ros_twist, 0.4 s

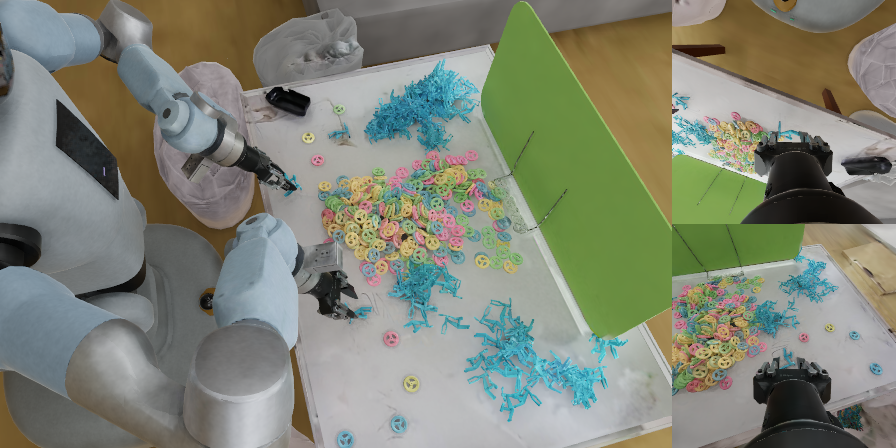R 452 -178 47, 47 -13 -88, -24 -97 2, 39. L 380 139 42, 54 1 -84, -32 93 -19, 48. Camera 344 -481 1005, 11 45 -89, 97 -23 0

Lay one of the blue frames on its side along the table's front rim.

right_twist: {linear: {x: 0.002, y: -0.002, z: -0.001}, angular: {x: 0.00, y: 0.00, z: 0.00}}
right_gripper: {position: 0.040}
left_twist: {linear: {x: 0.001, y: 0.000, z: -0.031}, angular: {x: 0.09, y: -0.03, z: -0.03}}
left_gripper: {position: 0.036}
